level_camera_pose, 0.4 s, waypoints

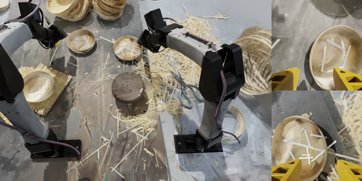R 70 604 503, -23 83 51, 87 41 -26, 43. L -363 610 527, 12 83 54, 80 -40 45, 42. Camera 698, 3 93 38, 100 -3 0
R517651376477583551587541474043 L409652382512583554580460545042

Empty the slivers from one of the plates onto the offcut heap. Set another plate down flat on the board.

R515667378477583551587541474042 L412667384512583555580459545042
